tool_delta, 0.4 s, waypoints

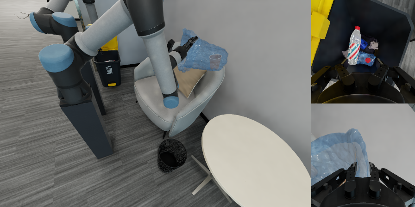R 248 253 738, 66 -34 68, 10 -85 -52, 33. L -613 783 1524, 21 98 7, 60 -7 -79, 77. Camera 1242, 8 74 67, 99 -11 0

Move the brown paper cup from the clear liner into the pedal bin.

R623506575488533494467 L500500500500500500499
